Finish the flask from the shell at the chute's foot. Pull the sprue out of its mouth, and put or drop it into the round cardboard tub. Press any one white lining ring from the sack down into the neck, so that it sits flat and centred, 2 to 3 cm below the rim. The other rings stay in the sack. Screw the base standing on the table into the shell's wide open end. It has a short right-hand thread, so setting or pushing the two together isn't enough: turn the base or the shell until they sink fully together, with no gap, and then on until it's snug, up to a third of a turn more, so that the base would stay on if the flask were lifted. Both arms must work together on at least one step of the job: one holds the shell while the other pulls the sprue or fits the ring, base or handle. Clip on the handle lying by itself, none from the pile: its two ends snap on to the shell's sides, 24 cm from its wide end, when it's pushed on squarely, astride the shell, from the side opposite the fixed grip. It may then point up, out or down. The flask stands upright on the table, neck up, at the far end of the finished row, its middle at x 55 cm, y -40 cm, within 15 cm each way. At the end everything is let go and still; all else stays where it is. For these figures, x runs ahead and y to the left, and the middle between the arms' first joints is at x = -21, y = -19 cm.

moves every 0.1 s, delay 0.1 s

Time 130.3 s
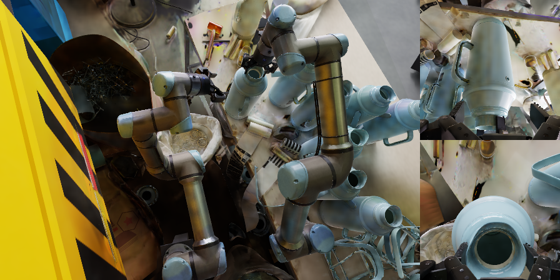C575 R568719378500600500598500480074 L533714362567564537451500587087

R500500500500522500490
R500500500500522500490
R500502500500521500490
R500499500500522500490
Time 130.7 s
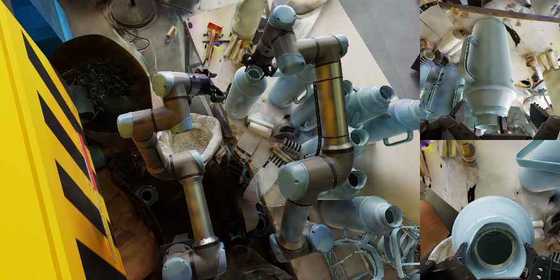C575 R568719378500600500588500453074 L533714362567564537451500587087

R500499500500522500490
R500501501500522500490
R500502501500521500490
R500500500500522500490
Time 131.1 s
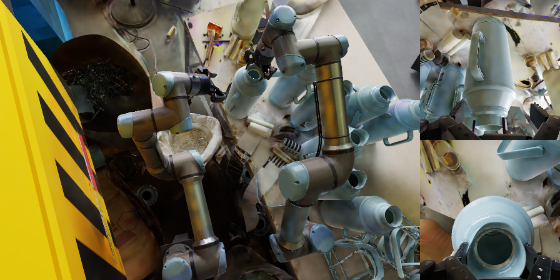C575 R568719378500600500572500430074 L533714362567564537451500587087

R500500500500522500490
R500500500500522500490
R500499500500521500490
R500500500500521500490
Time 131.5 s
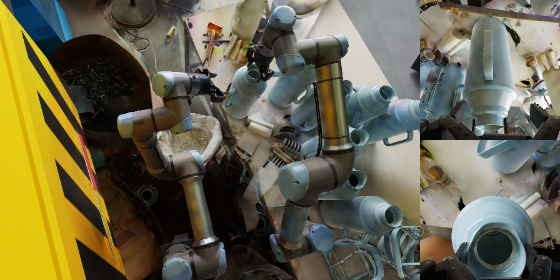C575 R568719378500600500550500413074 L533714362567564537451500587087

R500500500500522500490
R500500500500522500490
R500499500500522499490
R500499500500521499490
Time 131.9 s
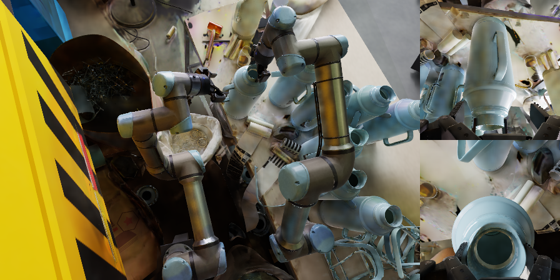C575 R568719378500600500524500403074 L533714362567564537451500587087

R500500500500522500490
R500502500500522500490
R500501500500522500490
R501500500500521500490
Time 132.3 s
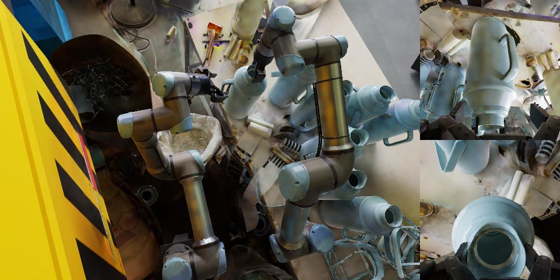C575 R568719378500600500496500400074 L533714362567564537451500587087

R500500500500521500490
R500500500500522500490
R501500500500522500490
R500500500500522500490
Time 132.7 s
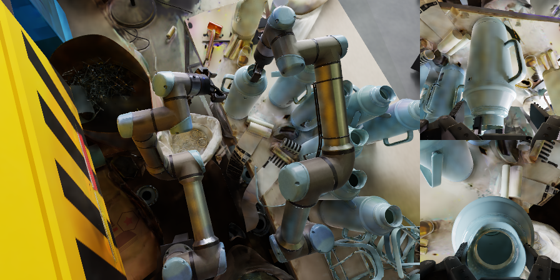C575 R568719378500600500468500405074 L533714362567564537451500587087

R500500500500521500490
R500500501500514500490
R500501500500505500490
R500501501
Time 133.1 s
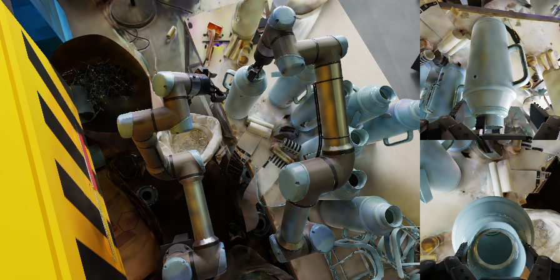C575 R568719378500600500448500415074 L533714362567564537451500587087

hold
hold
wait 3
R500496500
R500488500
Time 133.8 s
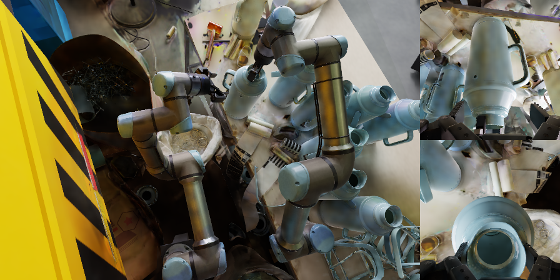C575 R568719378500600500448500414074 L533714362567564537451500587087

R500485500
R500490500
R500497500
hold
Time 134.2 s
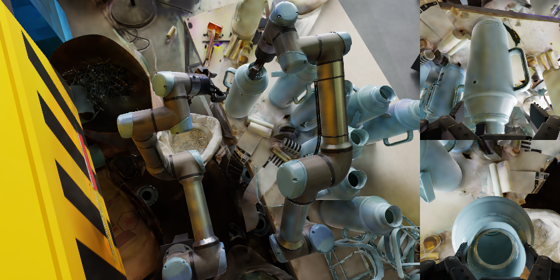C575 R568715378500600500448500414074 L533714362567564537451500587087

hold
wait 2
R503501502500504500490
R508504507500512500490
R515507514500522500490
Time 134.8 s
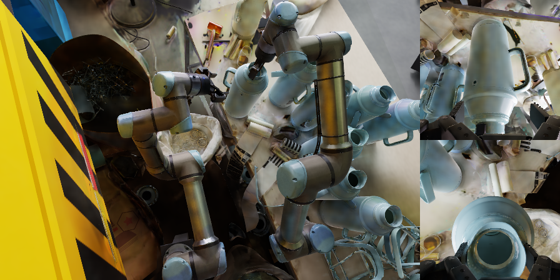C575 R568715379500600500446500416074 L533714362567564537451500587087

R520509519500528500490
R520509518500528500490
R515507512500520500490
R507503505500510500490
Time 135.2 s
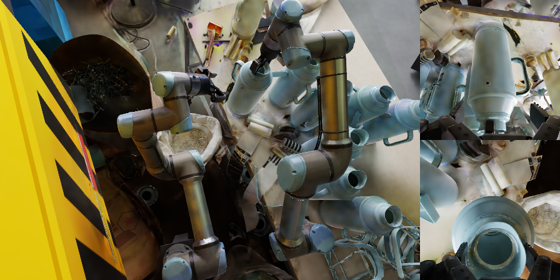C575 R575718385500600500422500437074 L533714362567564537451500587087

R502500502
hold
hold
hold
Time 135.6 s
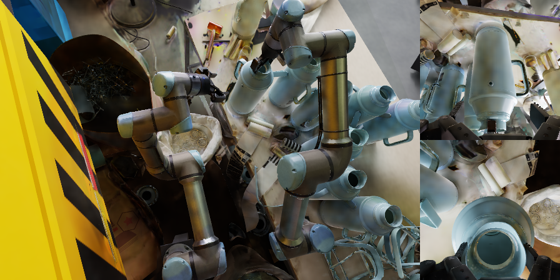C575 R576718385500600500419500442074 L533714362567564537451500587087

hold
R500500500500500500514
R500500500500500500514
R500500500500500500514
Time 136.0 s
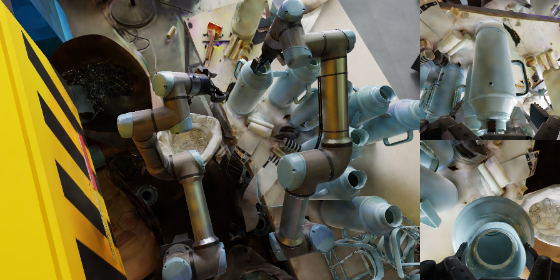C575 R576718385500600500419500442076 L533714362567564537451500587087

R500500500500500500508
hold
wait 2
R503498495499501499500
R511493481497504499500
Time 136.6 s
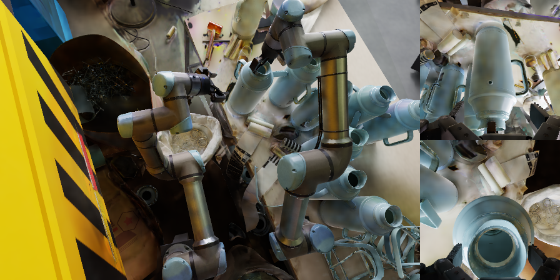C575 R576718385500600500419500442087 L533714362567564537451500587087

R522485461494508499500
R531479441492512498500
R535477427491515498500
R536480417490516497500
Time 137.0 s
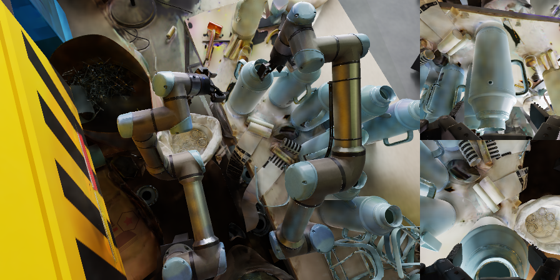C575 R584713370502600492413497451087 L533714362567564537451500587087

R534484414490516497500
R528490419491514497500
R522494433493512497500
R513497456495508498500
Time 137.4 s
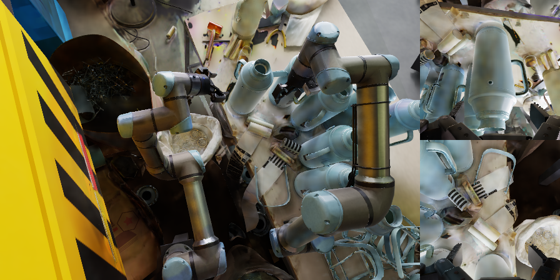C575 R596708341503598480405496469087 L533714362567564537451500587087

R506498480497503499500
R502500495
hold
hold
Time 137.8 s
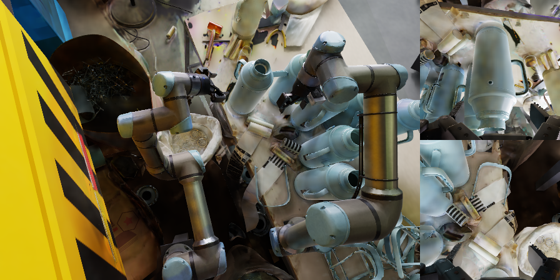C575 R599708333503597476404497474087 L533714362567564537451500587087

hold
R499502499
R496507496501501499500
R491515491
R486523485501502497500
R483531479500503496500
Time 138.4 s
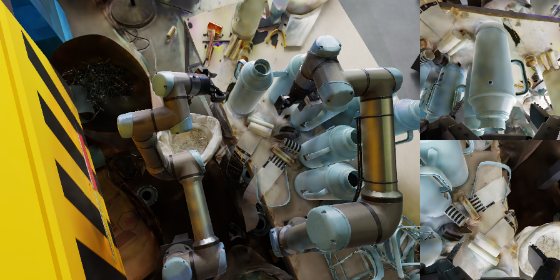C575 R597711331504597477403498475087 L533714362567564537451500587087

R481538473501504495500
R480544466502504496500
R480550460502503495500
R481555454502504495500
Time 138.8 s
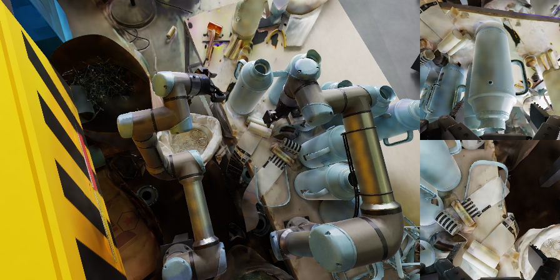C575 R591726321508597478402504479087 L533714362567564537451500587087

R483559448502504494500
R486561442503505494500
R490562438503504494500
R494562437504504495500
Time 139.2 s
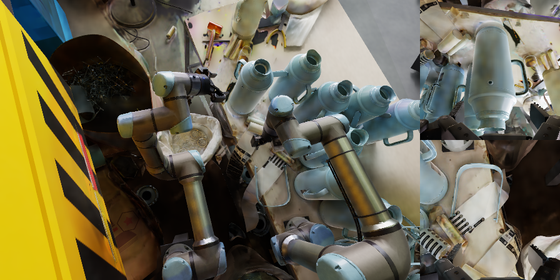C575 R585748301514597480402511485087 L533714362567564537451500587087

R499561436504504495500
R503558436504504496500
R506553438503504496500
R508548443503503497500
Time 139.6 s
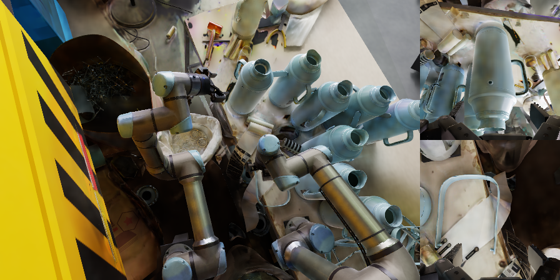C575 R585771278519597484402518490087 L533714362567564537451500587087

R509541451503503497500
R510533459503503497500
R508524469502502498500
R505515481
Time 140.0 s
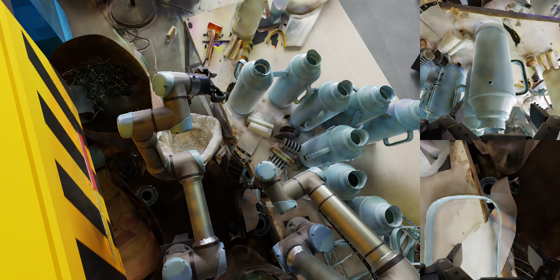C575 R589785261522597486403522495087 L533714362567564537451500587087

R502507492
R500502498
hold
hold
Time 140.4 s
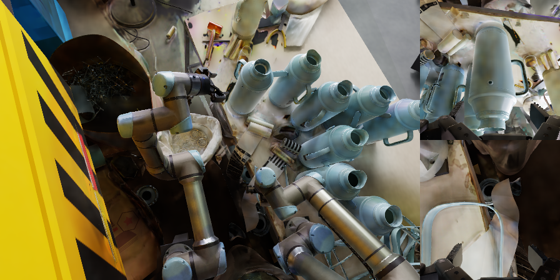C575 R590788257523596487403522495087 L533714362567564537451500587087

hold
R500511500
R499536500
R499557497
R500552494500499499500
R501527495
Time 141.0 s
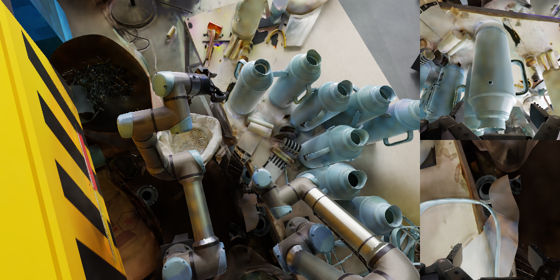C575 R590801257523597487403522495087 L533714362567564537451500587087

R501507499
hold
hold
hold
R500500500500500500460
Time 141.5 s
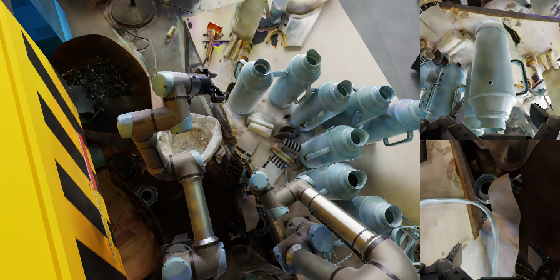C575 R590805256523596488403523494087 L533714362567564537451500587087

R500500500500500500460
R500500500500500500460
R500500500500500500460
R500500500500500500460
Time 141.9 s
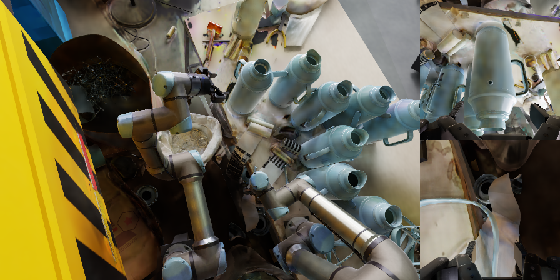C575 R590805256523596487403523494049 L533714362567564537451500587087

R500500500500500500460
R500500500500500500471
R500500500500500500486
R500500500500500500492
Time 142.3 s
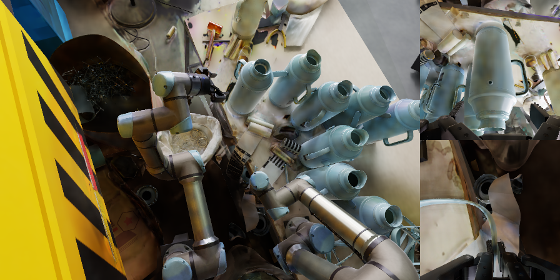C575 R590805256523596487403523494008 L533714362567564537451500587087

R500500500500500500492
R500500500500500500492
R486501499499500507492
R460501498499500520492
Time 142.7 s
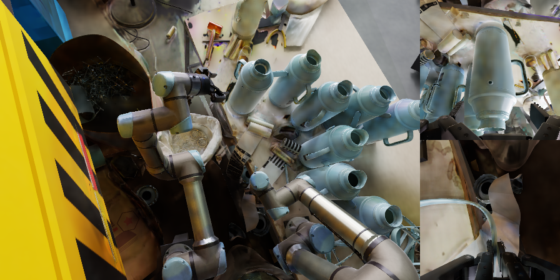C575 R589805256523597487403522494008 L533714362567564537451500587087

R449499498499500525492
R467498499500500516493
R490499499500500504494
R500501499500500500494
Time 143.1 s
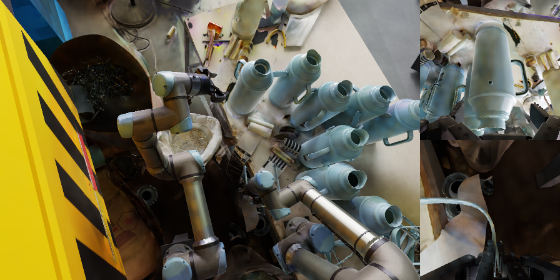C575 R576805256501599486400500494005 L533714362567564537451500587087

R500501499500500500495
hold
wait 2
R491486499500502502495
R473455496501508508495
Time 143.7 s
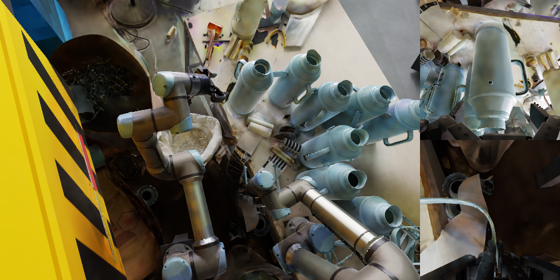C575 R576805255501599486400500494005 L533714362567564537451500587087

R459425490502512513495
R464428487502511513495
R482460491501505507495
R495488498
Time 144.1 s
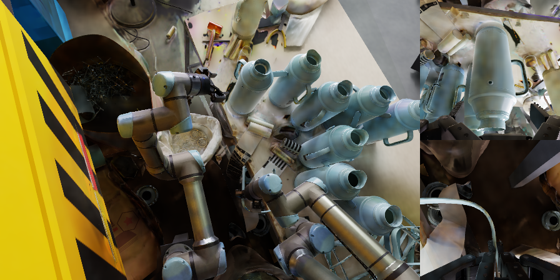C575 R564784251486598488401487506005 L533714362567564537451500587087

hold
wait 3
R500497504
R501491516501497499495
R502482534502493498495
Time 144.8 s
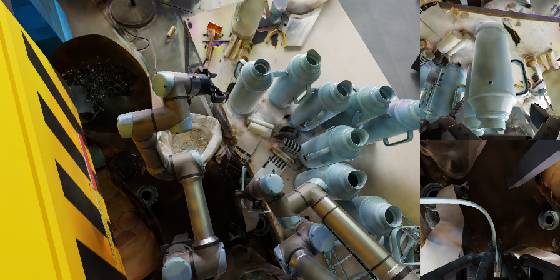C575 R564781252485598488401486506005 L533714362567564537451500587087

R505473551503489497495
R509466564503486496495
R514461573502483495495
R519458580502481495495
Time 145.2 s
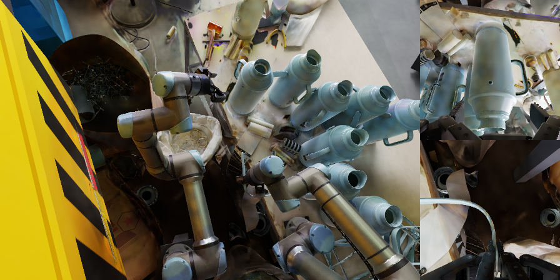C575 R566771271491599490401490491005 L533714362567564537451500587087

R525456582501480495495
R531456580500481495495
R535457576499481495495
R537461568498482495495
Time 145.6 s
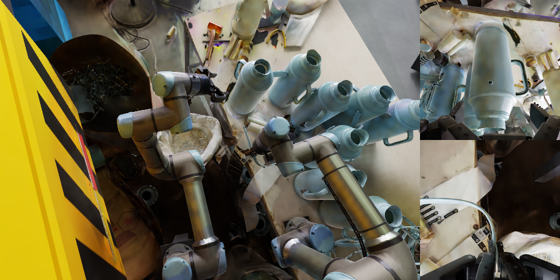C575 R574755301500599490406496467005 L533714362567564537451500587087

R536466559498483496495
R533472547498486496495
R527479535498490497495
R517487521499494498495
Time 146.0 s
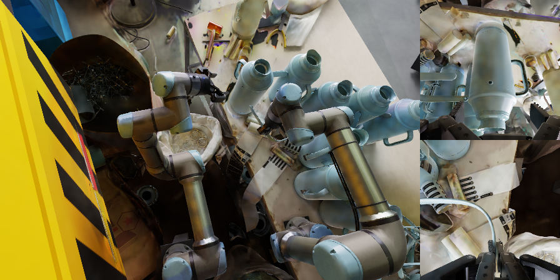C575 R587743322507599488414500448005 L533714362567564537451500587087

R508495510
R502499503
hold
hold
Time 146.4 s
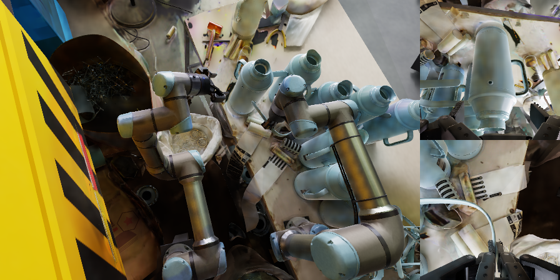C575 R590740326509599488416501445005 L533714362567564537451500587087

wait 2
L506499505500502500500
L521498517501504498500
L542495531502508496500
L562495540503511494500
L575498543503514493500
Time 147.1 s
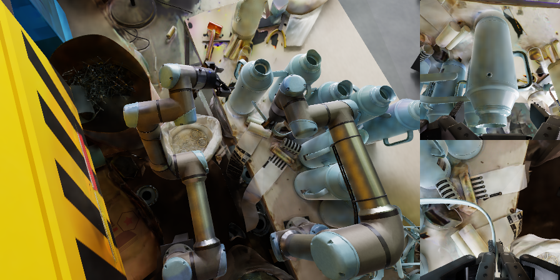C575 R590740326509599488416501445005 L543713370572562533457501590087

L582503539503514493500
L580507531503513493500
L568508521502511494500
L545505511502507496500
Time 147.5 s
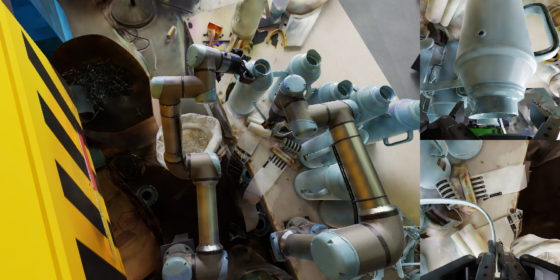C575 R590740326509599488416501445005 L572716384581554522474501596087

L520501504501503498500
L505498500
hold
hold
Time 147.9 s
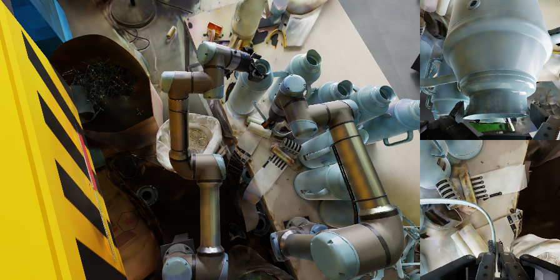C575 R590740326509599488416501445005 L580716386584551519478500598087

hold
L500500500500500500460
L500500500500500500460
L500500500500500500460
L500500500500500500460
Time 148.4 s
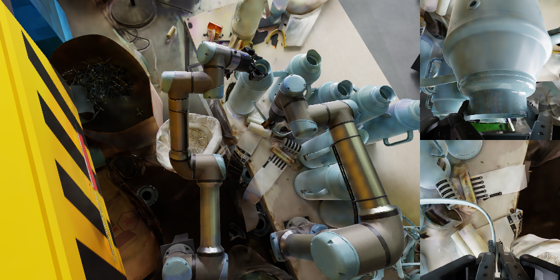C575 R590740326509599488416501445005 L580716386584551519478500598073

L500500500500500500460
L500500500500500500460
R496499506
R487498522
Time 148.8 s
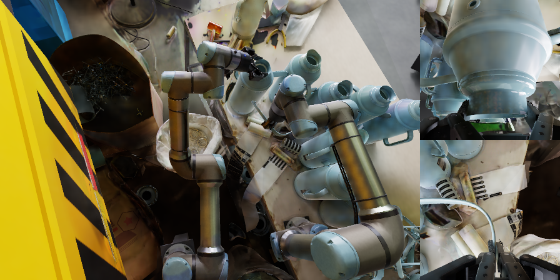C575 R590740326509599488416501445005 L580716386584551519478500598073

R475497540
R466499551499500500495
R466502547
R474504533
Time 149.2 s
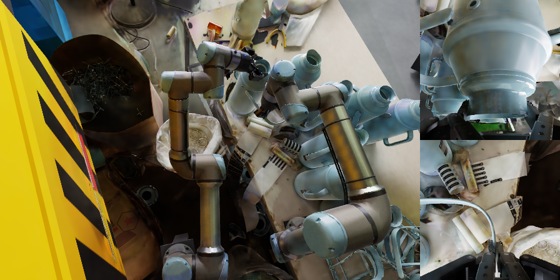C575 R581739340509599488416501445005 L580716386584551519478500598073

R488503514
R497501506
R500500503 L502501499
R500500503 L502501499
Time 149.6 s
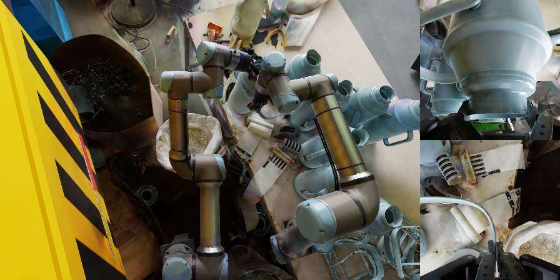C575 R576740346509599487416500445005 L579716387584551519478500597073

R499500503 L502501499
R500500503 L502501499
R500500503 L502501499
R500500503 L502501499
R500500503 L502501499
R500500503 L502501499
R500500503 L502501499
R500500503 L502501498
R500500503 L502501498
R500500503 L502501498
R500500503 L502501499
R500500503 L502501499
R500500502500500500527 L502501499499500500514
R500500502500500500527 L502501498499500501514
R500500502500500500527 L502501498499500501514
R500500500500500500515 L501499499500501500509
